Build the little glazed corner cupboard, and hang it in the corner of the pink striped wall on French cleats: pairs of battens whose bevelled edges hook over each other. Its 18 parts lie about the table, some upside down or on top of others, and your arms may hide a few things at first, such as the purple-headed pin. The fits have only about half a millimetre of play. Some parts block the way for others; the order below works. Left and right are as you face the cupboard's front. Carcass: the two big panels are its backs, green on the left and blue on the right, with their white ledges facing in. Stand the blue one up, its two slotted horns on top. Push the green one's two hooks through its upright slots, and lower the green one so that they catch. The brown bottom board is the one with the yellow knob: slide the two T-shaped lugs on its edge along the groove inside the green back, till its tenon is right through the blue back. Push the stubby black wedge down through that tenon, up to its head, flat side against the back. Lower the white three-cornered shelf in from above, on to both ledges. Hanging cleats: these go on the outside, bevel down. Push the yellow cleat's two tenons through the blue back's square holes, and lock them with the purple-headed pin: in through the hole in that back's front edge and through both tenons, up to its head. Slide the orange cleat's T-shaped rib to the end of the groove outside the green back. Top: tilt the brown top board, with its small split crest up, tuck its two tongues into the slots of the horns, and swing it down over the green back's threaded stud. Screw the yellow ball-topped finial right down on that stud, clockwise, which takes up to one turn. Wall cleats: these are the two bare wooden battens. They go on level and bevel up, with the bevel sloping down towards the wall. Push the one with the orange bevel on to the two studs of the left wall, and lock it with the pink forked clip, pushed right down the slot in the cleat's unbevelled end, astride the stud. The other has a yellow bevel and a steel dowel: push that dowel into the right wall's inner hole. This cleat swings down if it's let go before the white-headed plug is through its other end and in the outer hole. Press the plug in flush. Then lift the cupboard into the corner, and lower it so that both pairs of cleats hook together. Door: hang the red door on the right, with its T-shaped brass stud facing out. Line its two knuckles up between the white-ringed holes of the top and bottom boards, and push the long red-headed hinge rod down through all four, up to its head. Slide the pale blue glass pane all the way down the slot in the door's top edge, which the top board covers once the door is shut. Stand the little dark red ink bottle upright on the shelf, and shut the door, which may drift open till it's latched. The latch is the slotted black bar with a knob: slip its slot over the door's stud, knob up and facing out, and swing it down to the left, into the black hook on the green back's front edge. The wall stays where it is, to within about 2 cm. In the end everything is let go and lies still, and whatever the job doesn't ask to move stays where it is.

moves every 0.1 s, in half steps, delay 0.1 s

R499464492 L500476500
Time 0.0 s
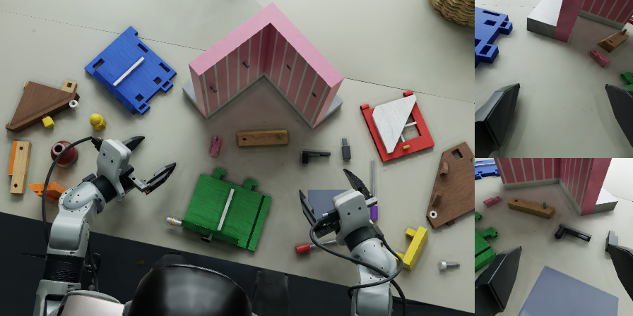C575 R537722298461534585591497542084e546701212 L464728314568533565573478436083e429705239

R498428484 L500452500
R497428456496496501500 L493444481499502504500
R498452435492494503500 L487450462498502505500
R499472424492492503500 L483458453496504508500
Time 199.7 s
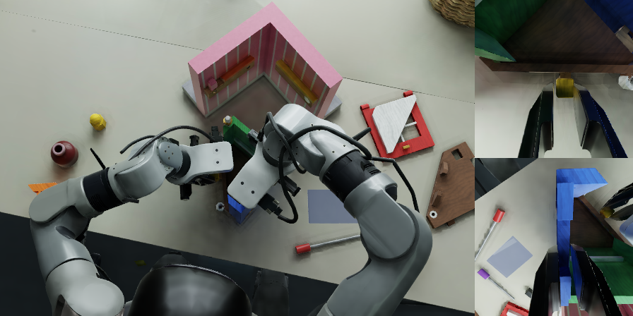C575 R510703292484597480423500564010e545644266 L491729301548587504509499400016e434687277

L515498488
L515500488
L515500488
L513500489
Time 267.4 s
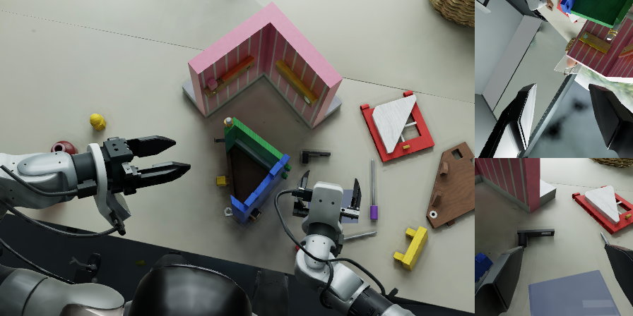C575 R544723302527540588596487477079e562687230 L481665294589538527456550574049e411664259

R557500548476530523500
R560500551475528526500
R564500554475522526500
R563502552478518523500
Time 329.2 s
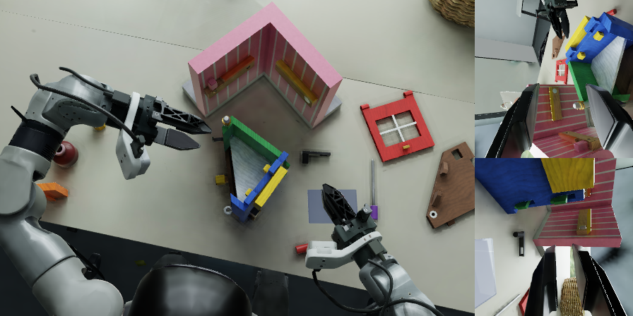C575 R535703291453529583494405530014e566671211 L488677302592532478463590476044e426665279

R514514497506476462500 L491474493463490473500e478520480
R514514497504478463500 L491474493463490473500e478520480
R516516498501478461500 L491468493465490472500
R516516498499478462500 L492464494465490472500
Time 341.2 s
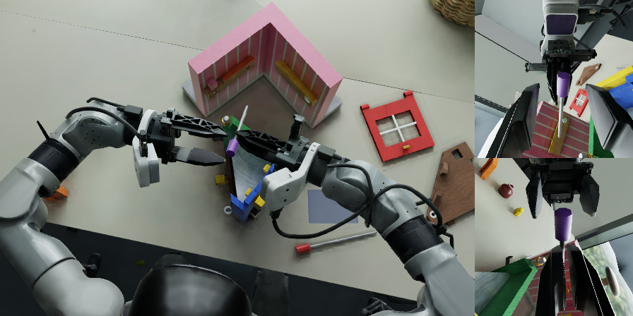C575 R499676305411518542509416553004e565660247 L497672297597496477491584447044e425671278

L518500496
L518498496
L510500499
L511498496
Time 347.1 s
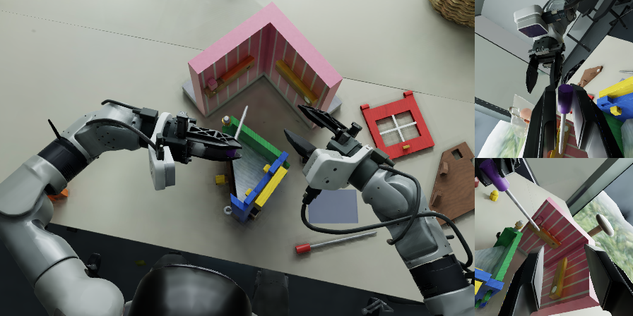C575 R520672310429521567543437565038e568662234 L501671296597496476491584447012e427671279

R528508482462520511500e502502476
R522512471461516510500e502500476
R516518462460514506500e502498476
R511520454459510504500e500498477
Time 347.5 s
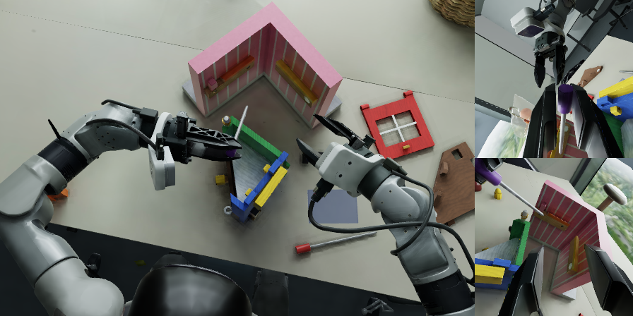C575 R525676306436535568556461573038e569663229 L501671296597496476491584447012e427671279

R507524447460508501500e500496477
R503526442460506499500e500496477
R501526436461504497500e499494479
R501526436463502496500e500494481
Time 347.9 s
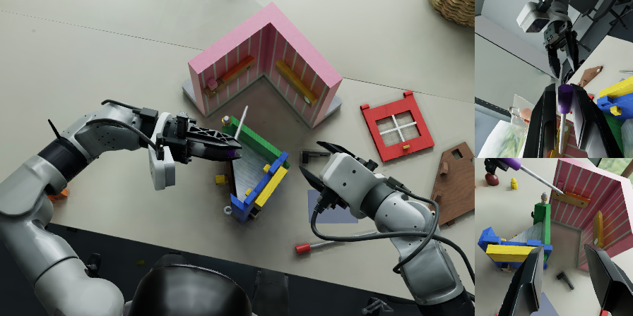C575 R526680297437548561560479577038e569662225 L501671296597496476491584447012e427671279

R501528436464502496500e498494482
R498524441468500494500e499494485
R500522447472500493500e498494488
R503520454476500493500e499494490
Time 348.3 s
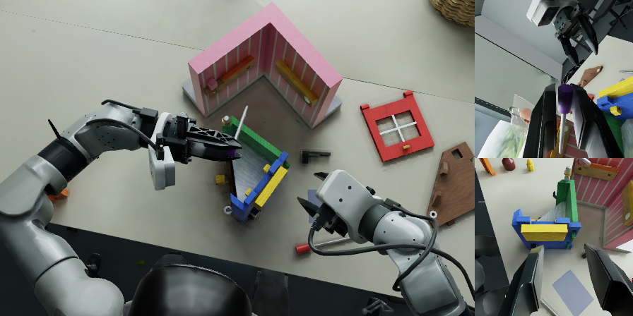C575 R525684286439561550560494580038e569661222 L501671296597496476491584447012e427671279

R505518466482502496500e499496492
R503512480488502496500e499496496
R503506490494502496500e499498498
R505506496
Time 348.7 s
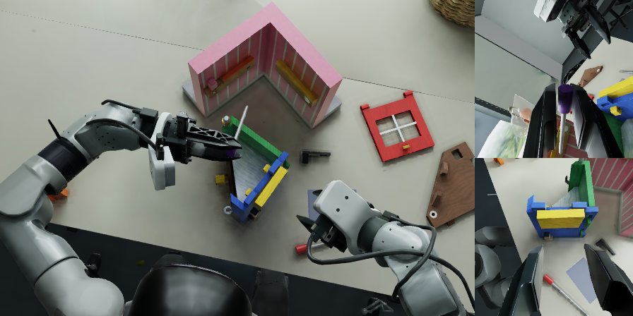C575 R525686281439566544559501581038e568661221 L501671296597496476491584447012e427671279

R506504500
R504504501
R505506502
R504506501
R504504501
R504504501
hold
R491516510498500501540
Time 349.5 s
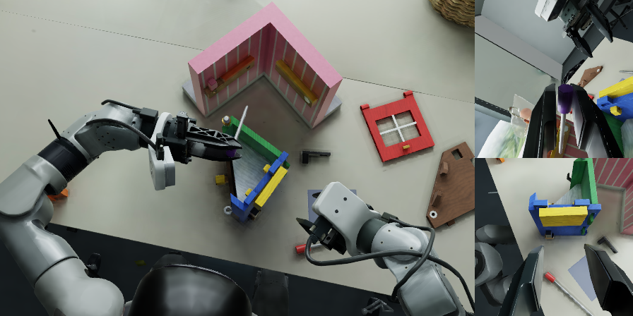C575 R525687280440568543559501580038e568660222 L501671296597496476491584447012e427671279

R481524517501500502540
R472530518499500503532
R478522510497500503512
R482522504
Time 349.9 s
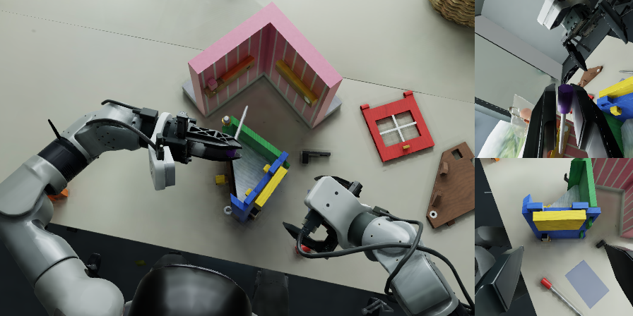C575 R522690284441567544559499580082e568659224 L501671296597496476491584447012e427671279

R484522503
R485520505
R487518505
R489518504
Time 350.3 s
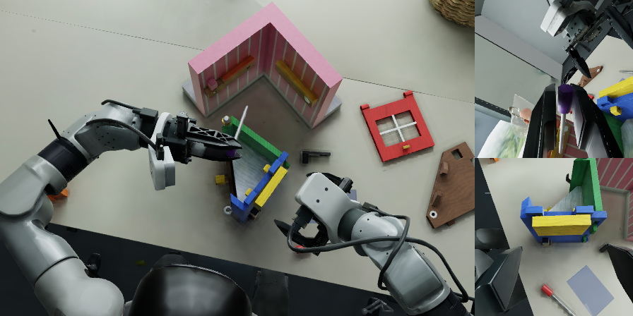C575 R520693285440567544559501580082e569660226 L501671296597496476491584447012e427671279

R489516504
R489514504
R492510503
R496506501
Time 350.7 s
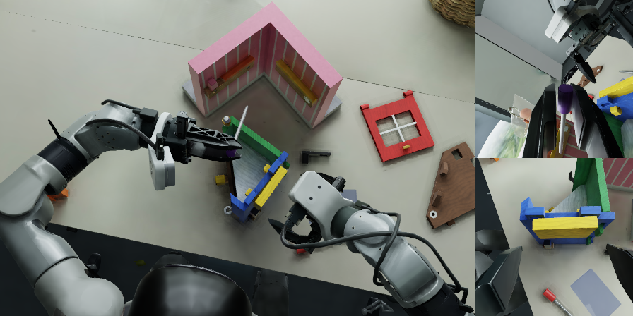C575 R518695285440567543559502580082e569662229 L501671296597496476491584447012e427671279

hold
hold
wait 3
L482512479506498504490
L464524458511496507490
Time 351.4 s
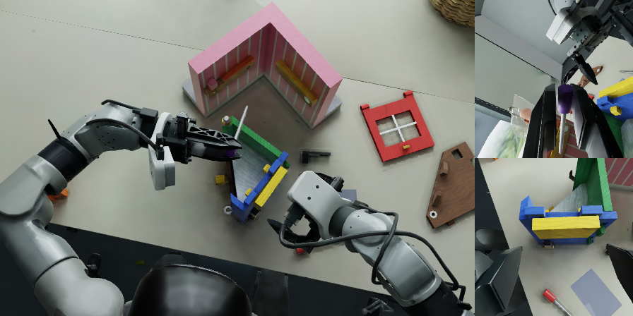C575 R518696285440568542559502581082e569663229 L501671296597496477491584447012e426671278

L459526449516496509490
L462522441517500507490
L462524439518500504490
L466524446517502505490
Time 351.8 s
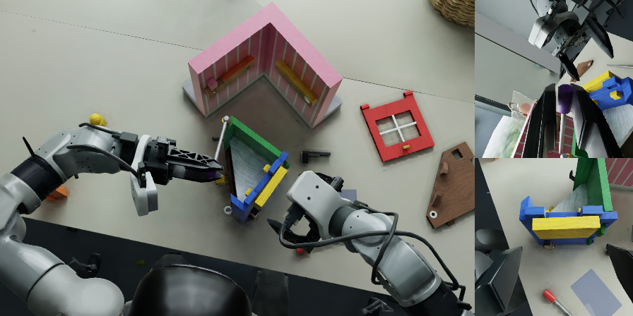C575 R518696285440568542559502581082e569663229 L492677287598503481489588453012e418668270

L469520449516504503490
L470520451516504503490
L467526448518504502490
L469526447520506502490
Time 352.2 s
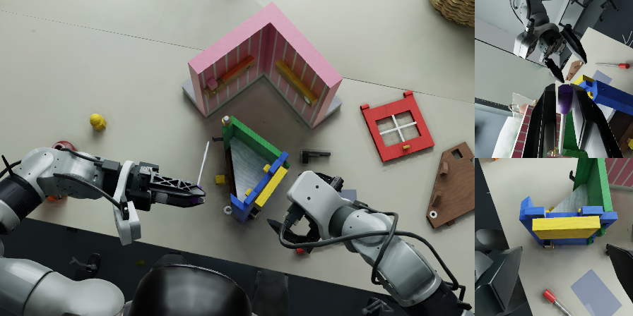C575 R518696285440568542559502581082e569663229 L487680280598506481487591460012e413665264

L465532442522510501490
L461538437523512500490
L473528454519512500490
L477532453522516496490
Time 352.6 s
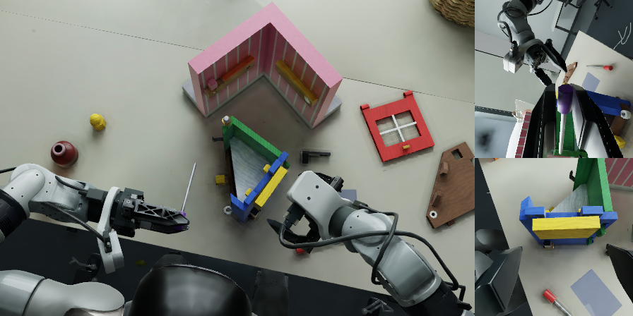C575 R518696285440568542559502581082e569663229 L481686271597508478486595471012e411662258

L478538449523520494490
L477542453520518497490
L487542458523522494490
L495544462522526490490
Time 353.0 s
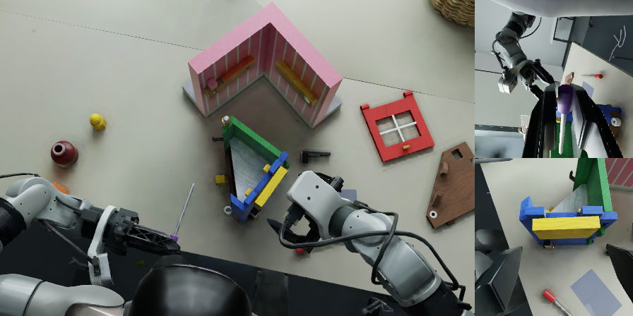C575 R518696285440568542559502581082e569663229 L478691263595507469488598484012e410662257

L498536469514520493490
L503536478511520494490
L510534486509522495490e514562514
L514534485506522494490e517566517
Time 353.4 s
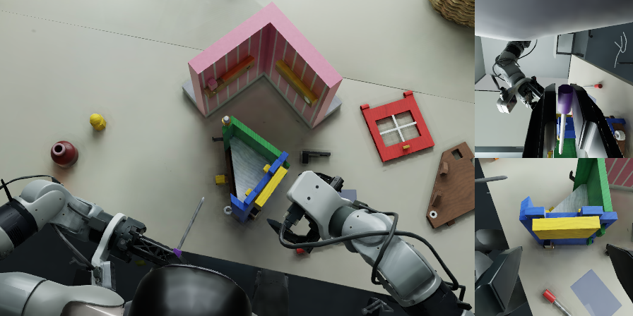C575 R518696285440568542559502581082e569663229 L479696258590503457494600495012e411669258

L511530490506518498490
L509526495504514501490
L511520496502512499490
L509520495498512501490
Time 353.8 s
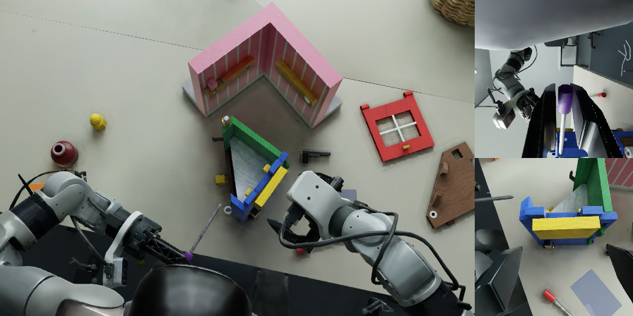C575 R518696285440568542559502581082e569663229 L482699257585501447498600500012e414679261

L509518495498510501490
L509518495500510500490
L507516495500510500490
L502512495498506501490
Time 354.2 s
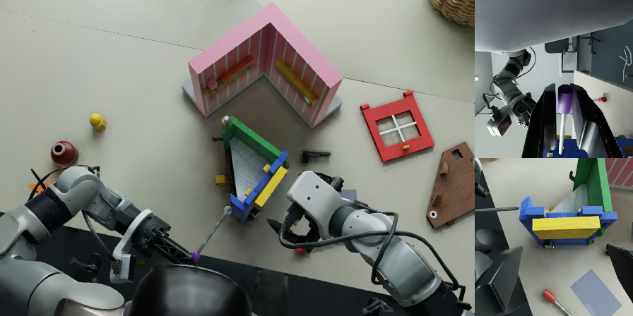C575 R518696285440568542559502581082e569663229 L485702257581500442501600501012e417683264

L498508494
L498506494
L498504494
L498504494
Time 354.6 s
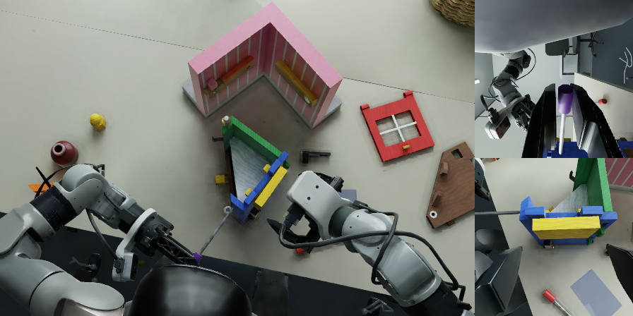C575 R518696285440568542559502581082e569663229 L485702257581500441500600501012e418684265

L499504496
hold
hold
hold
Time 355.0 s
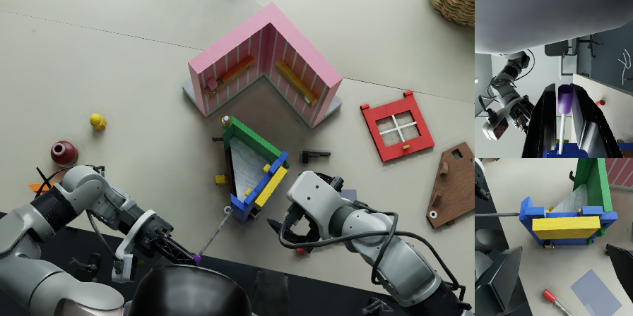C575 R518696285440568542559502581082e569663230 L485703256580500441500600500012e418684265

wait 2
R492508507
R485516512
R487522511
R492524507
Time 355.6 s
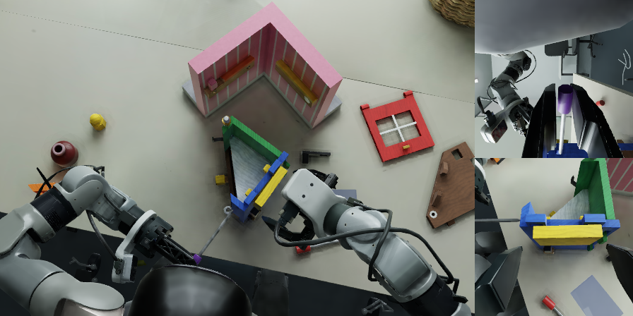C575 R515697287439567542558502581082e568665232 L485703256580500441500600500012e418684265

R494518506
R494514506
R496514506
R494514506
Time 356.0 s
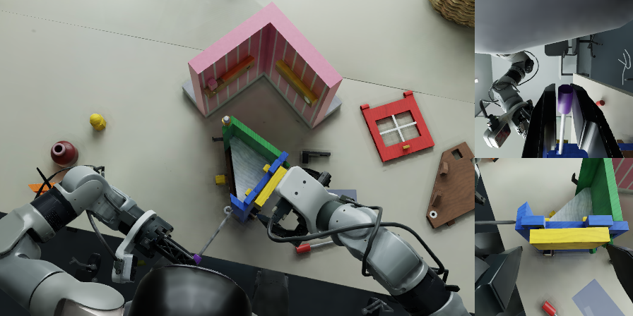C575 R514699288439567542559502581082e568668235 L485703256580500441500600500012e418684265

R494514506
R491514505
R497510503
R498506501
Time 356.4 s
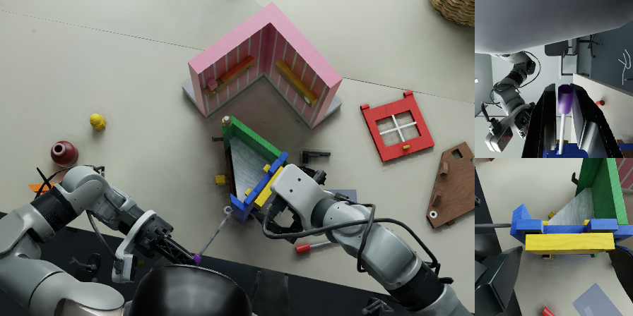C575 R512701289440567543559502581082e567670237 L485703256580500441500600500012e418684265

hold
hold
hold
R502500499501500502460
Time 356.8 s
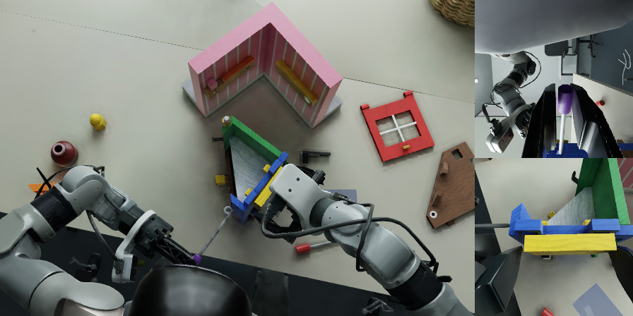C575 R512701289440568543559502581082e567670237 L485703256580500441500600500012e418684265

R502500499501500502460
R499500498501498502460
R499500498500498500460
R499500498500500500460
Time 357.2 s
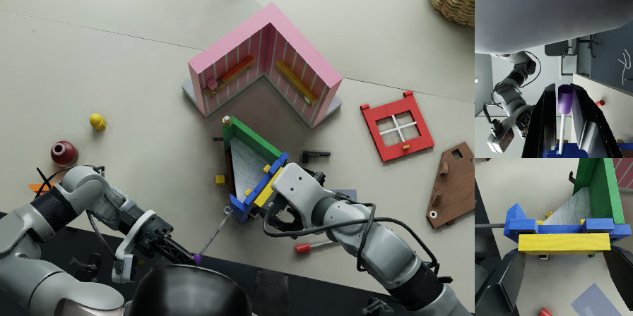C575 R513701290440567544560501580072e567670237 L485703256580500441500600500012e418684265

hold
hold
hold
hold
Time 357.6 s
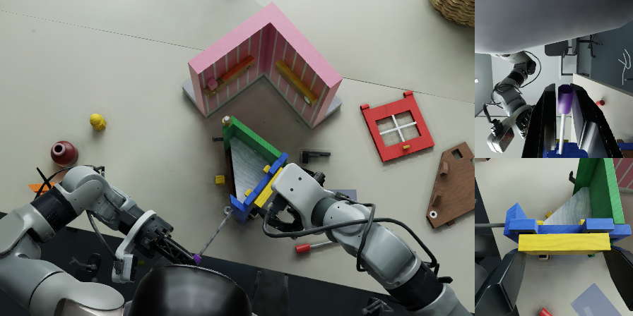C575 R513701290440567544560501580072e567670237 L485703256580500441500600500012e418684265

R501500502
R499500503
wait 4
L498498501500504500490
L498496501500506500490
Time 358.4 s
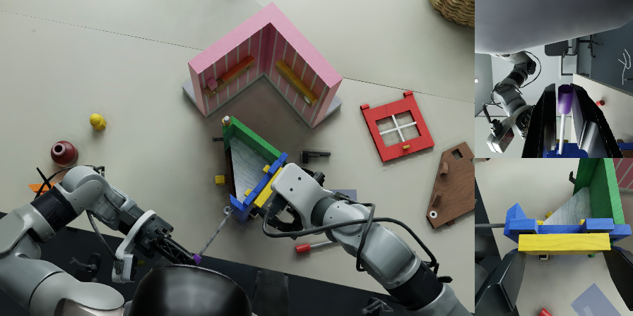C575 R513701290440567544560501580072e567670237 L485703256580500440500600500012e418684265

hold
hold
hold
hold
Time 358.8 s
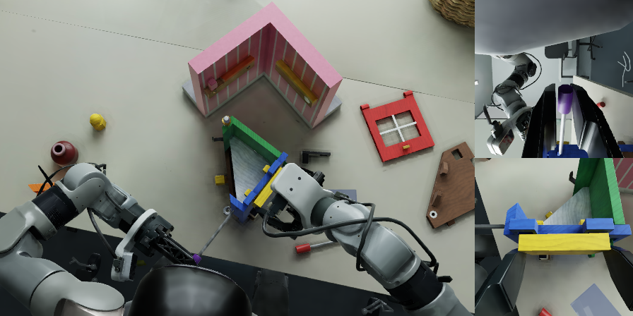C575 R513701290440567544560501580072e567670237 L484702256579500439500600500012e419684266

hold
L501498502
L501496504
L501496502
hold
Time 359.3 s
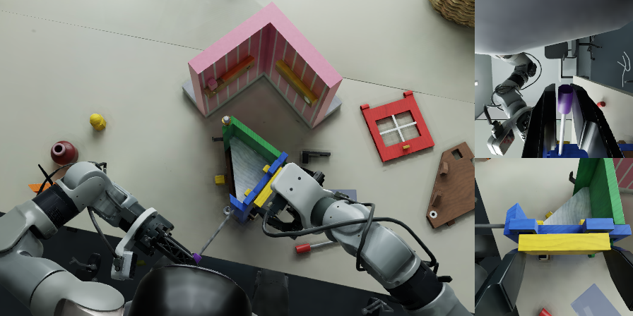C575 R513701290440567544560501580072e567670237 L484702257579501438499600500012e419684266

hold
hold
hold
hold
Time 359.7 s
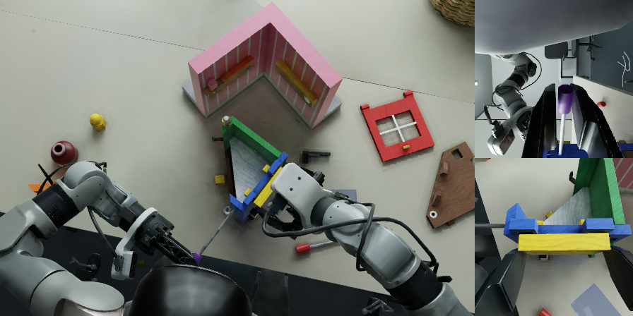C575 R513701290440567544560501580072e567670237 L484702257579500439500600500012e419683266

hold
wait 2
L501500502
L503500501
L504500505
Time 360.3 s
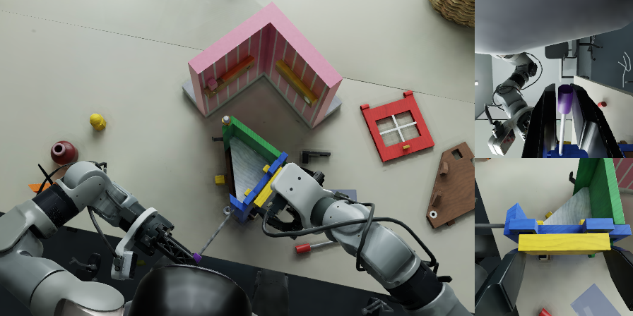C575 R513701290440567544560501580072e567670237 L484702257579500438500600500012e419683266

L505498507
L506500506
L506500504
L506500504e505490513
